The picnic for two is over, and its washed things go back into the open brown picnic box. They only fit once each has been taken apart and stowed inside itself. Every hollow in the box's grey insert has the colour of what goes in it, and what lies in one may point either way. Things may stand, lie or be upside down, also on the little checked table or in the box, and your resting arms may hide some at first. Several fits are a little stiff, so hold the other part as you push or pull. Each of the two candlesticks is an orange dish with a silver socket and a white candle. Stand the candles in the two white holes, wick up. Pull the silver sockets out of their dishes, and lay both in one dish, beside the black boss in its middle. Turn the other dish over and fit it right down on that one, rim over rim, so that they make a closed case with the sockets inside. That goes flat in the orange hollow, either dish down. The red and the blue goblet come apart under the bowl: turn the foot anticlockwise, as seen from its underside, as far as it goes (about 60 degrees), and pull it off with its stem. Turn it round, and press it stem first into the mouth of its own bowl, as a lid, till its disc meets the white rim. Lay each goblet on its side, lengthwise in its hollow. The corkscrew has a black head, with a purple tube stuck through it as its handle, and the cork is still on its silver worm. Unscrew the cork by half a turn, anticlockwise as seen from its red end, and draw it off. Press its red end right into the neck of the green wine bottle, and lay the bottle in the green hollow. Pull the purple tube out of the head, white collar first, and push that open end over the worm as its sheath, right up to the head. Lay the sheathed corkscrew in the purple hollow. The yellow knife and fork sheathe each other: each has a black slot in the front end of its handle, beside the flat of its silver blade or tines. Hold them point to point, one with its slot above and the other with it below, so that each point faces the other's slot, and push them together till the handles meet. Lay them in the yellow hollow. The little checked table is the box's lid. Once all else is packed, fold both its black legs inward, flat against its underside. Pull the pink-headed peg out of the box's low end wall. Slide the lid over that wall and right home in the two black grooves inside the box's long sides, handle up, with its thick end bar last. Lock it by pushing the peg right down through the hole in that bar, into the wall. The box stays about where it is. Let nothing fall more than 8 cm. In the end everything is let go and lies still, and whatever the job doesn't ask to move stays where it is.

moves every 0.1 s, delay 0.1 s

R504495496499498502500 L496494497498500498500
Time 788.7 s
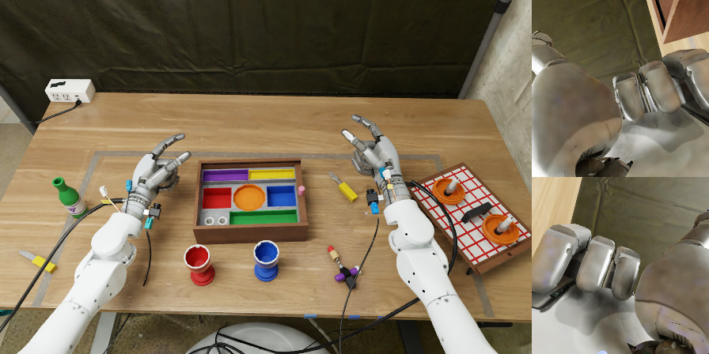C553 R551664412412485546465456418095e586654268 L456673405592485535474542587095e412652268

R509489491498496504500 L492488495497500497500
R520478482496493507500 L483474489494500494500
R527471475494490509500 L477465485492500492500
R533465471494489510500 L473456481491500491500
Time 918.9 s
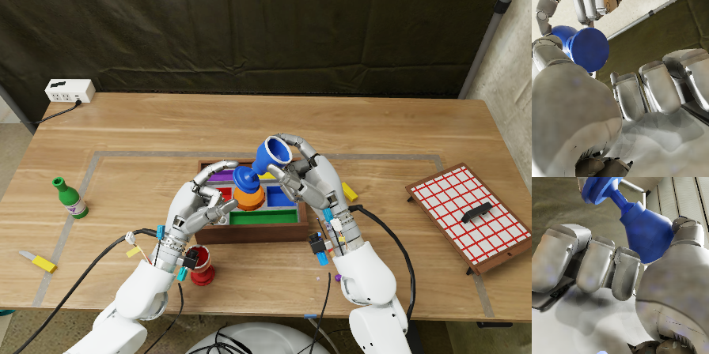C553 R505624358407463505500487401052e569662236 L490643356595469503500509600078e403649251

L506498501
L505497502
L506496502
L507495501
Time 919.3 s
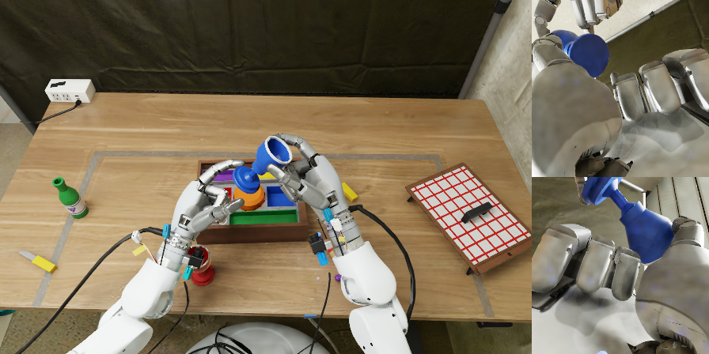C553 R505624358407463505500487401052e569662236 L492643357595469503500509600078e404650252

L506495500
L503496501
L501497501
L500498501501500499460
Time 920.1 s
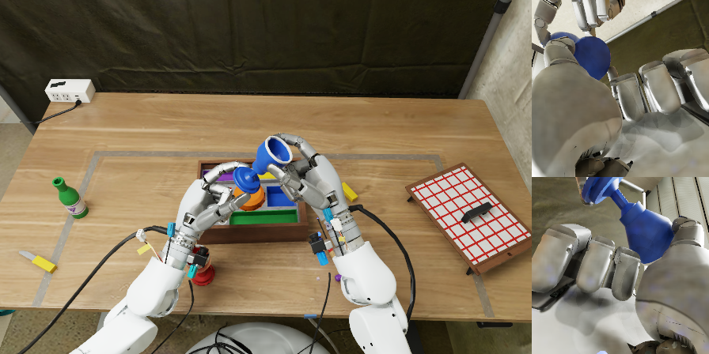C553 R505623358407463505500487401051e569662236 L494642357595468502500509600054e406651253

L500499500501500500460
hold
hold
hold
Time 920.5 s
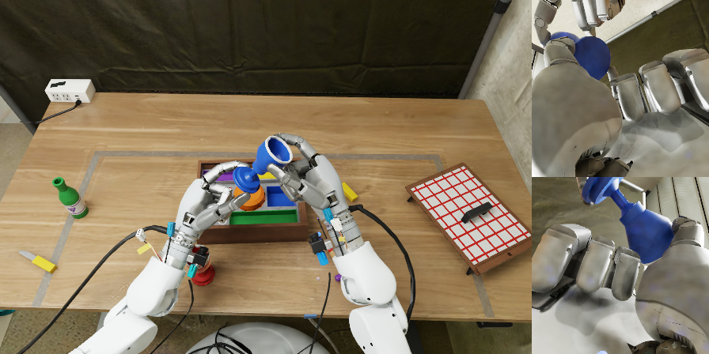C553 R505623358407463505500487401051e569662236 L494641357595468502500508600054e405651253

hold
L500499499495506500490
L500499499491513499490
L499499498490516500490
L499499499490515500490
L499499499490515500490
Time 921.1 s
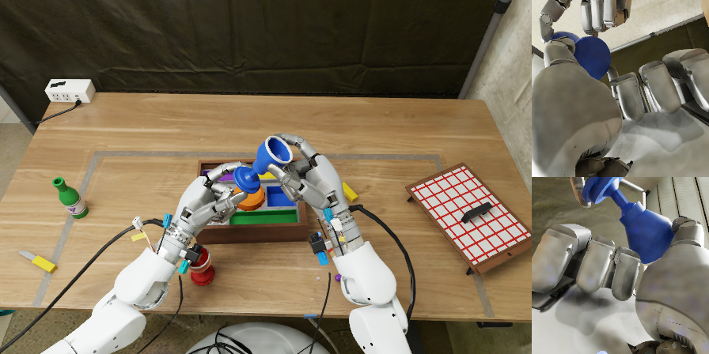C553 R505623358407463505500487401051e569662236 L494641357593466491517520596054e400647255

L499499499489515500490
L499499499489515501490
L499499499490516501490
L499498499490516500490
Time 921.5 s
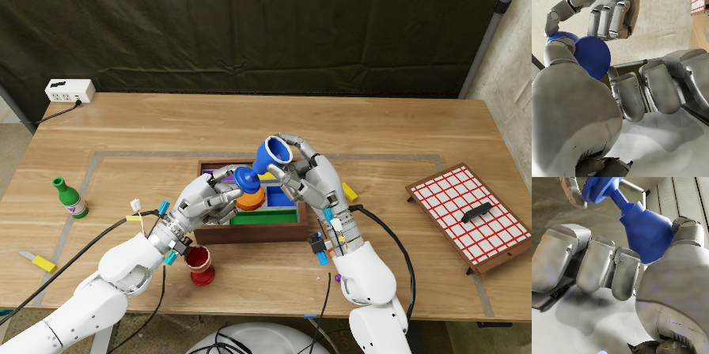C553 R505623358407463505500487401051e569662236 L493641356589462477537535586054e394641260

L499499500490515500490
L499499500490515500490
L499499500490516500490
L499499500490516500490
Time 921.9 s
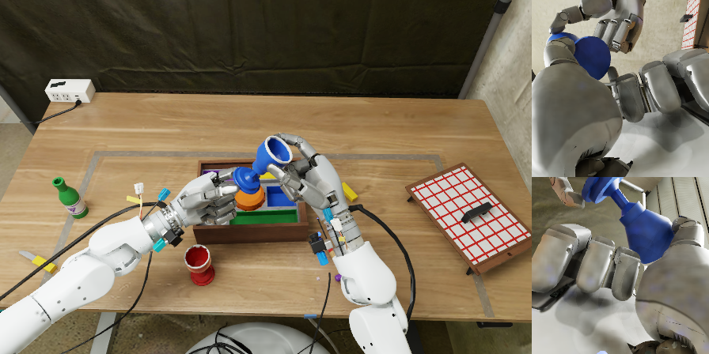C553 R505623358407463505500488401051e569662236 L493641356582456464555546570054e391636267

L499499500490515500490
L500499500492512500490
L500499501493510500490
L500499500494509500490
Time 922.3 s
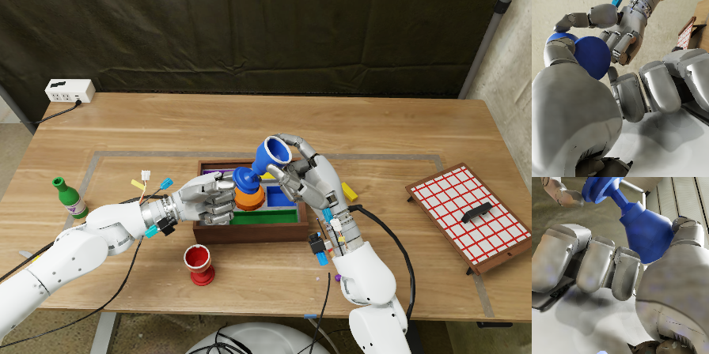C553 R505623358407463505500488401051e569662236 L492640356574450455567554552054e391633274

L500499500494508500490
L501499500494508499490
L501499500494508499490
L500499500494508499490
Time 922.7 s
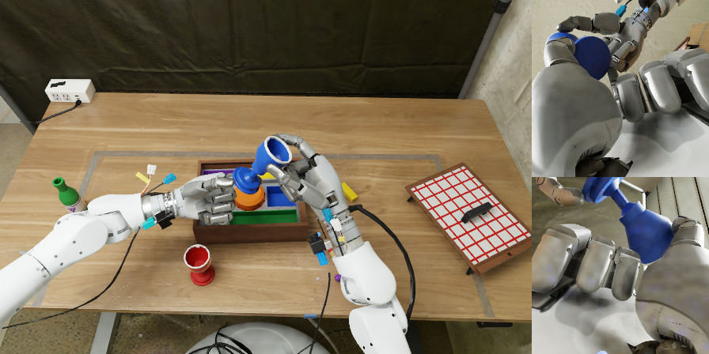C553 R505623358407463505500488401051e569662236 L492640356569446452572557539054e393632279

L500499500494508499490
L500499500494509499490
L500499500494509500490
L500500500500500500490
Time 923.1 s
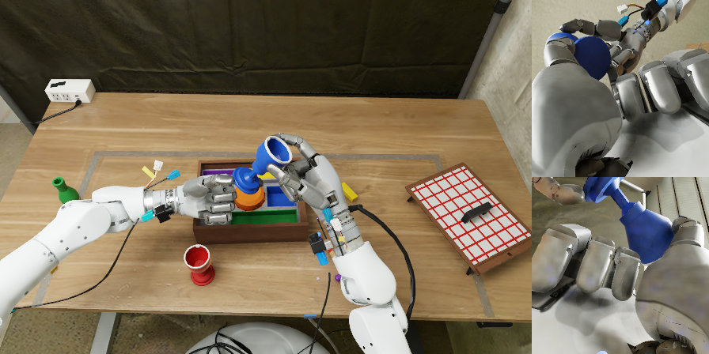C553 R505624358407463505500487401051e569662236 L492640356563442449576559526054e395631284

L500500500500500500490
R498499499
hold
hold
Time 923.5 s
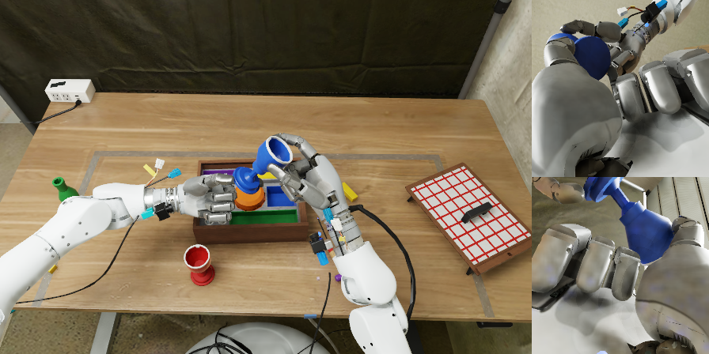C553 R505624359407463505499487401051e569662236 L492640356563442448576559525054e396631286

hold
L500500499501498500490
L500500500503495500490
L499502499503496500490
L498503499
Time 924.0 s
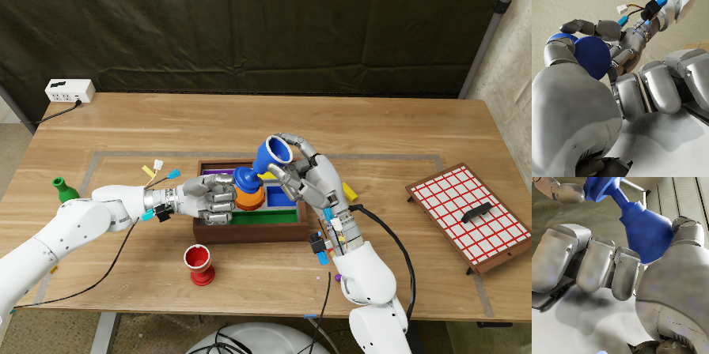C553 R505623359407463505499487401051e569662236 L492640356564442449576559529054e395631284

L497505500
L495507500
L496507500
L496507500
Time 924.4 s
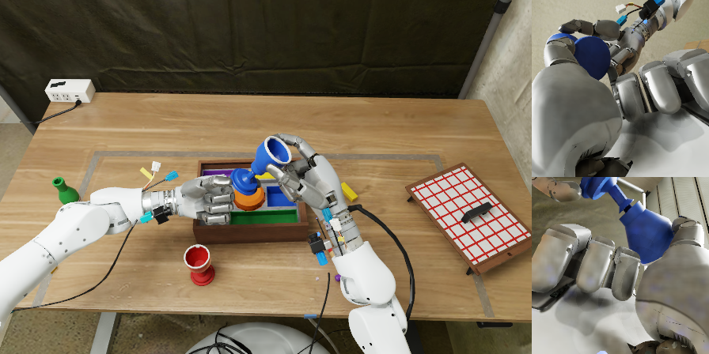C553 R505623358407463505500487401051e569662236 L491641356564443449576558529054e395632283

L496508500
L497507500
L499505500
L499502500
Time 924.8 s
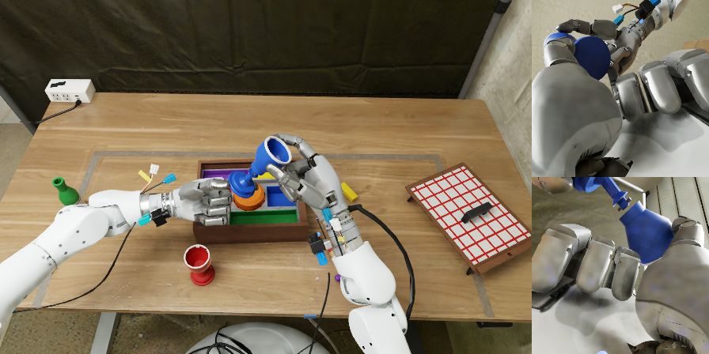C553 R505623358407463505500487401051e569662236 L490643356564443449576558529054e395632283

L500502501
hold
hold
hold
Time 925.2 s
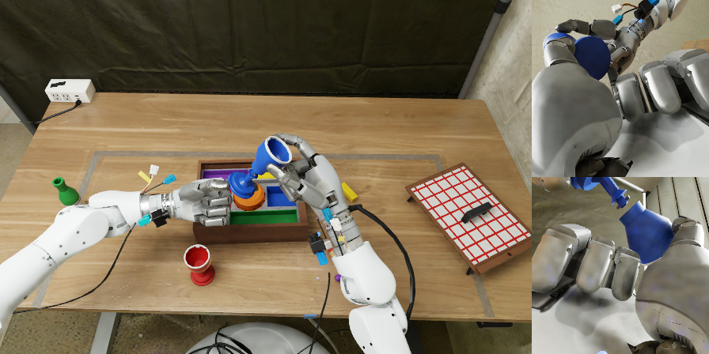C553 R505623358407463505500487401051e569662236 L490644356564443449575558530054e395632283

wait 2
R501500500500500499490 L497503500
R502501500 L495505500
R505504500501497495490 L492506499501501501490
R507506501501494492490 L491505499502501501490
R510509503501493488490 L490498501507501502490
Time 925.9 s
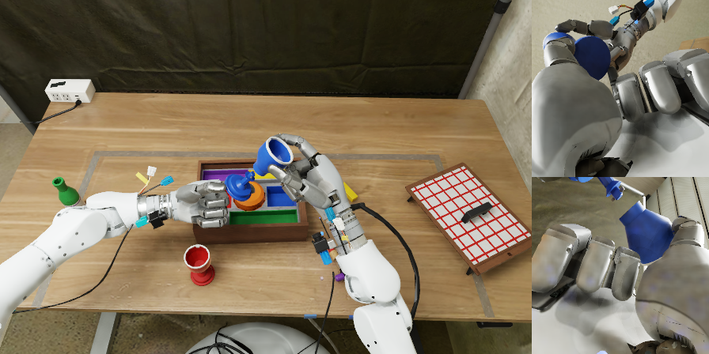C553 R506624358406466502502488401051e572661237 L488646356565444448575559530054e395632283

R509510502502491485490 L489493501511502503490
R508511501502490483490 L487488503515503504490
R507510502502491483490 L487486504517503505490
R504510501502491483490 L487484504519503505490
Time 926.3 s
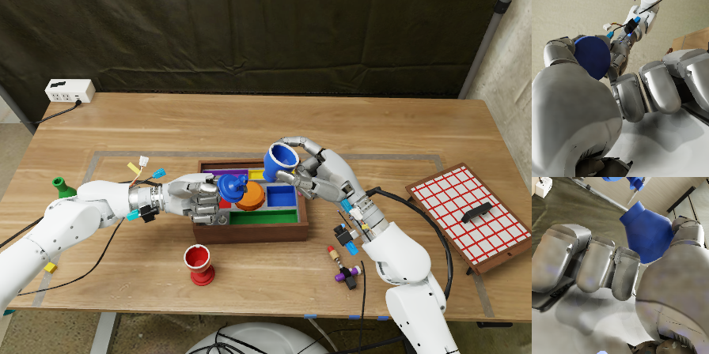C553 R509628358402486489512488401051e583658243 L484644355565456438573557537054e395630285

R501511500502490483490 L488484503519503505490
R499511500502490484490 L490486504519503505490
R498510500502490484490 L490486504519503506490
R495511499502490483490 L491486503519503506490
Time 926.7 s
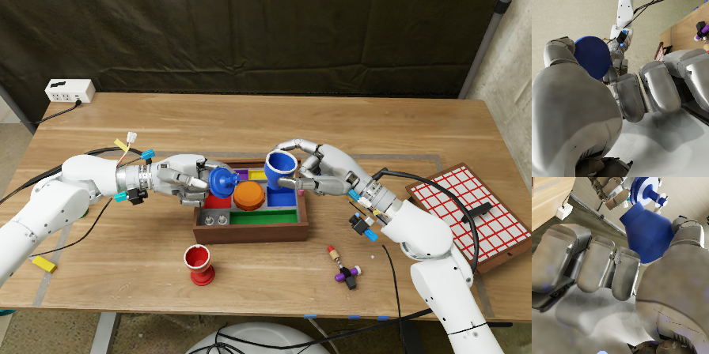C553 R509633358403508476523487404051e593653252 L480640356564479426571552547054e394626288

R492511498502490483490 L492485503519503505490
R489511497502490484490 L494486502519504505490
R488511497502490484490 L494487502519504505490e495483509
R486510496502490484490 L494487503519504505490e494482508
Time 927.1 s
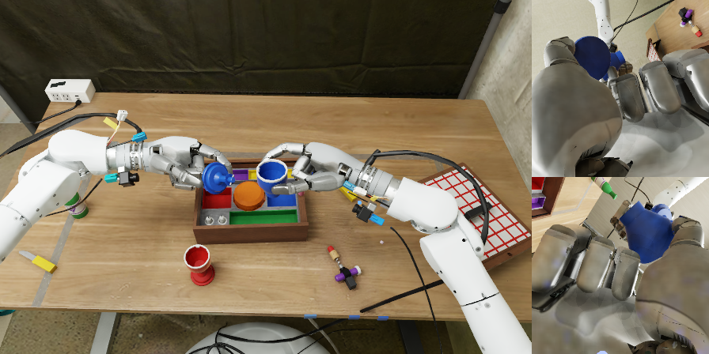C553 R506638356412529463533482407051e598648261 L478636356561504421570544557054e393622291

R485509496502491485490 L494489503519503506490
R486505496501493489490 L495489502519503506490
R489503497501495493490 L496488501519503506490
R494502499501498496490 L497487502519504506490
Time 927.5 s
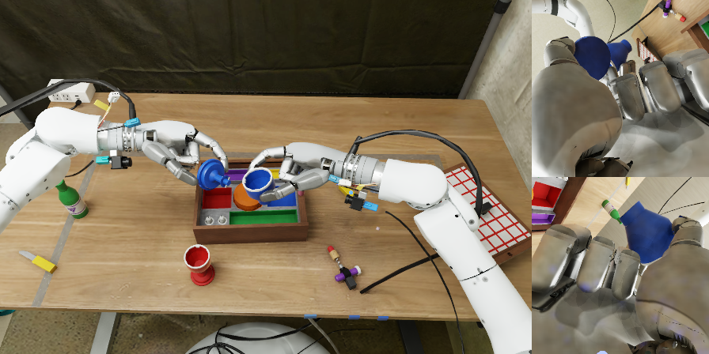C553 R501641355422543455539478411051e600644269 L476633357557527422570535563054e391617293

R498501500 L498487502519504505490
L499487502519504505490
L499488502520503505490
R501502499 L500488502520503505490e493483501
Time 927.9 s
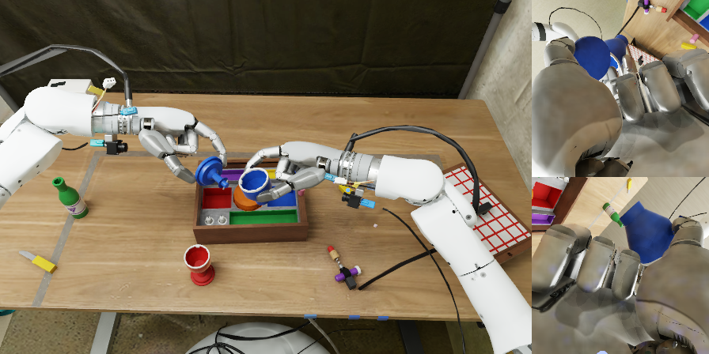C553 R499641355424546454540477411051e600644271 L476630357548554431571522567054e390613294

R501502499 L500489501519504505490e493483501
L500491500519504506490
L501491500519504506490
L502490500519504506490
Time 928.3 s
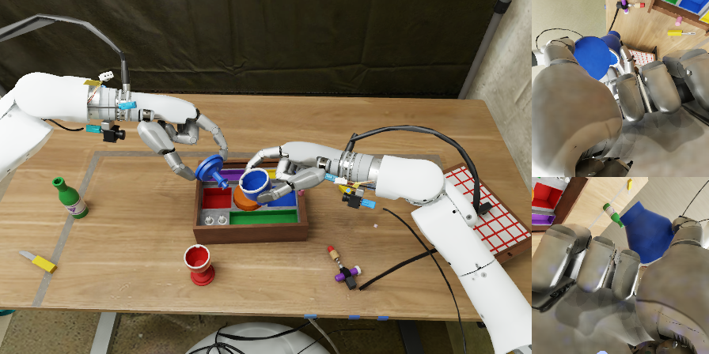C553 R499641355424546454539477411051e600643271 L476627358541571444573511568054e388608294

L503489501519504505490
L504489501519504505490
L504491500519503505490
L504491499519503505490
